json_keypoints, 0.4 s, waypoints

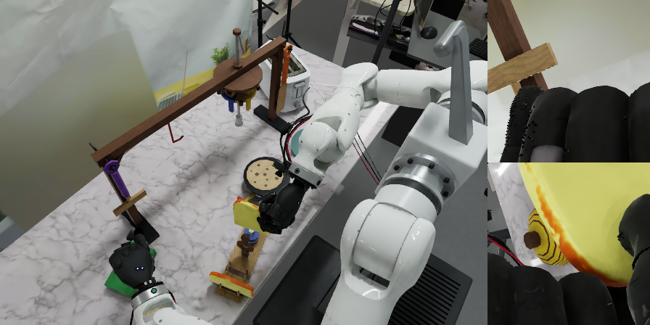R 256 201 257, 33 6 -94, 23 -97 2, 7, tips 28 -145 201, 33 -144 183, 12 -122 113, 25 -126 115, 25 -115 98. L 474 449 199, 47 -42 -78, 85 -3 53, 48, tips -25 137 196, -14 191 200, -8 130 109, -4 126 98, 9 126 85. Camera 41 551 1052, 36 -46 -81, -79 -61 0
{"right": {"points": [216.2, 193.8, 369.9, 252.9, 214.1, 256.7, 259.2, 187.8, 257.2], "thumb": [27.7, -145.5, 201.0], "index": [33.2, -144.1, 183.1], "middle": [12.5, -121.6, 112.7], "ring": [25.3, -125.8, 114.8], "little": [25.1, -114.8, 97.8]}, "left": {"points": [418.0, 499.0, 292.5, 502.8, 447.6, 216.9, 445.3, 449.9, 181.2], "thumb": [-25.3, 136.5, 195.6], "index": [-13.8, 190.5, 199.6], "middle": [-8.5, 130.1, 109.1], "ring": [-3.9, 126.2, 97.6], "little": [8.6, 125.8, 85.2]}}

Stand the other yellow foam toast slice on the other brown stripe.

{"right": {"points": [206.3, 236.8, 353.1, 243.6, 254.3, 240.0, 248.8, 235.0, 240.5], "thumb": [27.6, -145.2, 201.2], "index": [33.2, -144.3, 183.4], "middle": [12.3, -121.7, 112.6], "ring": [25.2, -125.8, 114.7]}, "left": {"points": [418.0, 499.0, 292.6, 502.6, 447.6, 216.9, 445.4, 449.9, 181.3], "thumb": [-25.3, 135.9, 195.8], "index": [-14.1, 190.9, 199.7], "middle": [-8.5, 130.1, 109.0]}}
